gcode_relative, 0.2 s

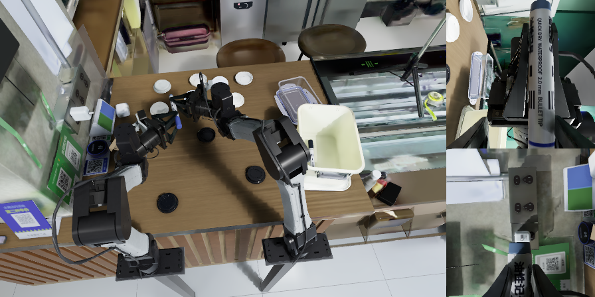R 462 120 232, 40 92 -2, -2 -2 -100, 16. L 393 119 219, 70 -71 -4, 5 0 100, 47. Camera -189 -4 902, 55 -3 -83, -9 -100 -3

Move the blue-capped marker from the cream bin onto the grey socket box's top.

T1 G91 G1 X0.0 Y-0.8 Z-0.1 A0.0 B0.0 C0.0 S0.6
T2 G91 G1 X-0.6 Y0.7 Z-0.3 A0.0 B0.0 C0.0 S46.2
